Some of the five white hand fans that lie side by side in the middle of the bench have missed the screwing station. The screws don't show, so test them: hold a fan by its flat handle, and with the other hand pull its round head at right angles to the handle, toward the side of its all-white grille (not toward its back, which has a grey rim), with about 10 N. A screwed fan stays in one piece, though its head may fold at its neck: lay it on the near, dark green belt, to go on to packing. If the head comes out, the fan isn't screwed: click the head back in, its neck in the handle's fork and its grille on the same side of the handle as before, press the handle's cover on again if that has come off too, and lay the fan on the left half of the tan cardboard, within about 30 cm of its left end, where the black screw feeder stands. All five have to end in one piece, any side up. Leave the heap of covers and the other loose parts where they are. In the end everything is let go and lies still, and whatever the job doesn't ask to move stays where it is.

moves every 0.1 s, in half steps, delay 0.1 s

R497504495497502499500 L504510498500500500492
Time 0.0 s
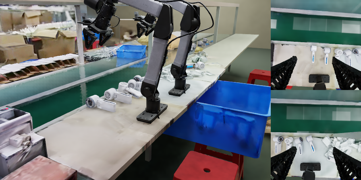C519 R513543620461589522551501586094 L452541521459589521550502587094

R497508490493502499500 L504518495500500500492
R494518481486506499500 L510540490500500500488
R490528469478508498500 L514550488501500502491
R484540454471512498500 L517558481501500506487
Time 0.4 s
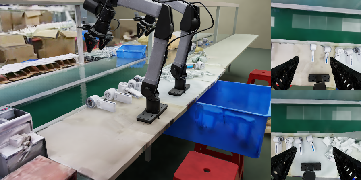C519 R513544620461590521552502585094 L454547520463591520550501587081

R480544447464514497500 L514560481502500508491
R483538448465514499500 L509554484503500510500
R483538448463514500500 L506554485503500510492
R484538442461514499500 L504558486506502511492
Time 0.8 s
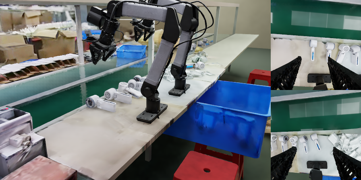C519 R510549614464593512556511582094 L458559517465592518549501587069

R482540439460514497500 L507566484505502509495
R481540437458516498500 L507568484505502509492
R480542435458516498500 L506566490505502509493
R480540438458516498500 L506564490506504511500
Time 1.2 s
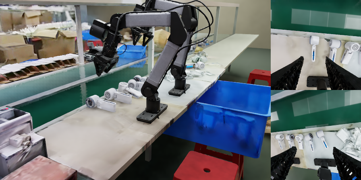C519 R508556607466594499561523576094 L461573513466593517547501588058

R473542435456518499500 L506566490506504511500
R471542434454518500500 L506564490508504510500
R475534443462516501500 L500544496508504510500
R475528446462516502500 L495530498506504511500
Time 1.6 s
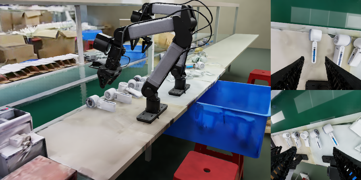C519 R505563599468594484567534566094 L465586510467593516547501588057

R475524450465514503500 L492520502506504511500
R477524451467514502500 L496520502505504509500
R481516460473510501500 L498514501506502506500
R482512464476510502500 L499506503506502506500
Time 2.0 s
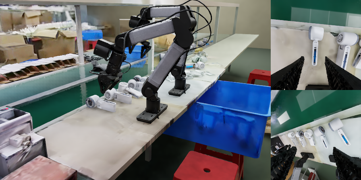C519 R503568593467591474571542557094 L465591509466593517547502588057

R484510467478508501500 L497500504507502508500
R488512466477506499500 L498500505506504506500
R489510467479506500500 L500500504506504506500
R491508471481504499500 L500500504505502504500
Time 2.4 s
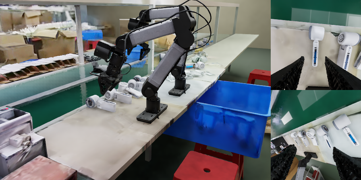C519 R501570590466589470573545551094 L465592509465592517547502588057

R493508470481504499500 L500500504505502504500
R493508470481504499500 L500498504505502504500
R496508472481504499500 L500498504505502504500
R496504477484504500500 L502498504506502503500
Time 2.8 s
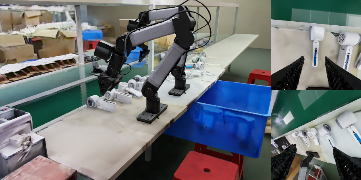C519 R500571588466588466574547548094 L465592509464592517548502588057

R497500481488502500500
R498498483488502500500
R500498484490500499500 L500500504
R500498484490500499500
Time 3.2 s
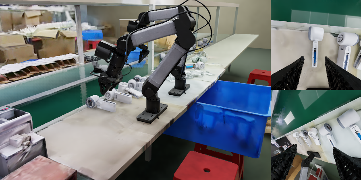C519 R499572588465587465574549546094 L465592509463591519548501588057

R501500486492500498500
R503500489495500498500
R502500492
R503500496
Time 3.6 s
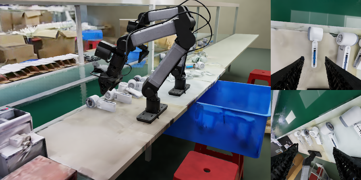C519 R499571586464586463574550544094 L465592509463591520548500588057

hold
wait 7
L499514498
L499526498
L499548498
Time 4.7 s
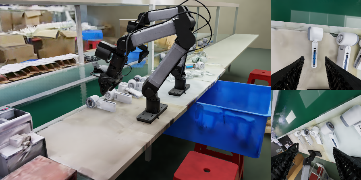C519 R499571586464585462574550544094 L465593509463591520548500588057

L497554499
L493554499499502503500
L488532500
L485526501
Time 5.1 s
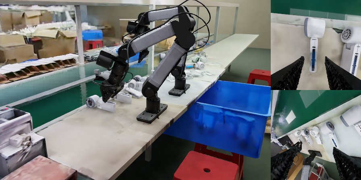C519 R499571586464585462574550544094 L467602509465591520548500588057

L487524501
L491530500
L496528500
L493522499
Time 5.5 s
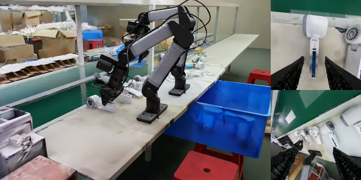C519 R499571586465585462574550544094 L466606509463591520549500587057

L493518499
L496520500
L497522499
L497520499
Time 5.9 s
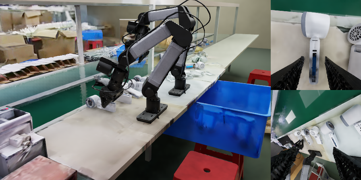C519 R499571586465585462574550544094 L466608509463590520549501587057

L497514499
L496508500
L497506499
L500506500
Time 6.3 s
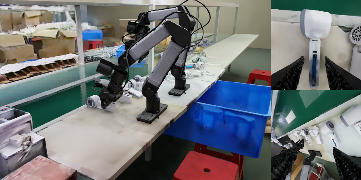C519 R499571586465585462574550544094 L465610509462590520549501587057

L502508499
L502508499
L502506499
hold
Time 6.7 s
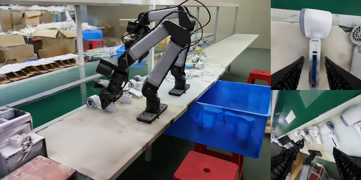C519 R499571586465585462574550544094 L465610509463591520549501587057

hold
hold
L500500500499500498460
L500500500499500498460
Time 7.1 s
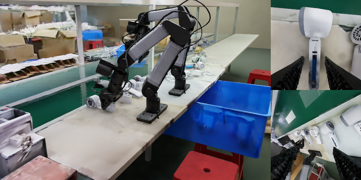C519 R499571586465585462574550544094 L465611509463591520549500587047

L500500500500500500463
L499498498500500500480
L499498498500500500480
L500498500498500501480
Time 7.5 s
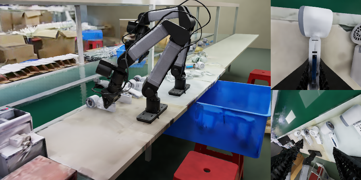C519 R499571586465586462574550544094 L465611509464591520549500587020

L500486500
L499476498
L499450503
L500426504499502503490
L497408520499506510490
L500404534496510514490
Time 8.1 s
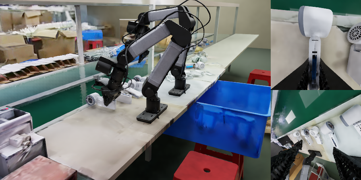C519 R499571586465586462574550544094 L465606509463591520549501587020

L513426557494518517490
L518446566493520520490
L517462573492520527490
L509468575492518532490
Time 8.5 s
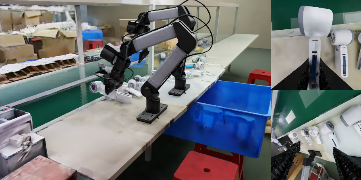C519 R499571586465586462574550544094 L468596520459588523562509578020

L497476549496506525490
R495500498 L490480549499504530490
R489500497 L486478558499506535490
R489500497 L487478555501508531490
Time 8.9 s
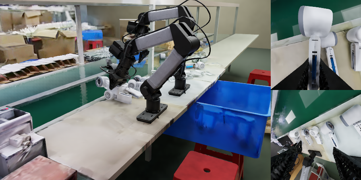C519 R499571586465586462574550544094 L472595530454585525571519567020

R468502492498502501500 L485474563503510535490
R449504490 L480474568502508538490
R448504492 L485478561502508533490
R426502495 L485474563504508532490
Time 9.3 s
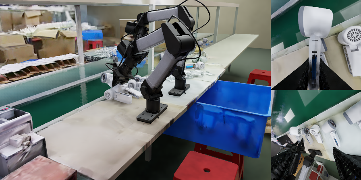C519 R498572582468586460575549544094 L474594540448580529577530556020

R411498496501506506500 L481470556507504533490
R403498494500506509500 L485470563507508533490
R422500499500506509500 L485470547510504526490
R433498503502508508500 L481470540509502525490
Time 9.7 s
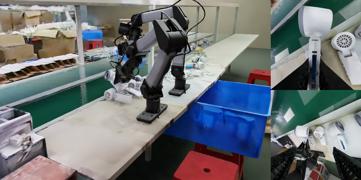C519 R489574579469586459576548544094 L475594548443576532578539548020

R435494502502506508500 L484470536508502523490
R432494501502504508500 L489474538505504522490
R436498501502504508500 L488474536506504519490
R445500503501504506500 L486470533508502518490
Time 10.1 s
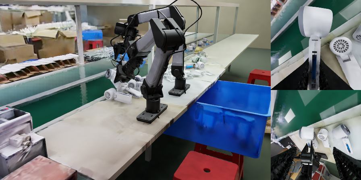C519 R483574578468586459576549543094 L475594552440573533578544545020

R452498504502504508500 L486470528510500518490
R453496505502504508500 L487468530511500517490
R455496504502504508500 L490468531511500517490
R452498504502504508500 L490470531509500516490
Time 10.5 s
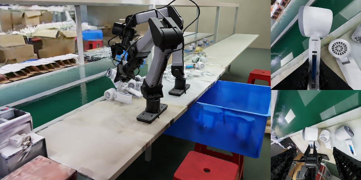C519 R480574577468586460577548542094 L475594554438571534577547542020

R452498504502502508500 L489470529509500516490
R457498505502502508500 L487468526510500515490
R463496507502502508500 L486464524512498514490
R467496507502502508500 L487466521514498513490
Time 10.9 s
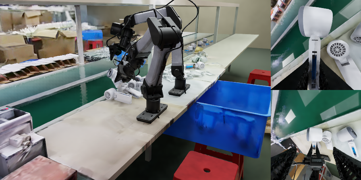C519 R478575577468586460577549542094 L476594556438570535577549540020

R467496507502502508500 L487468518513496511490
R467496507502502508500 L487468518513496511490
R467496507502502508500 L489470517512496509490
R473498506501502506500 L490472515510496510490
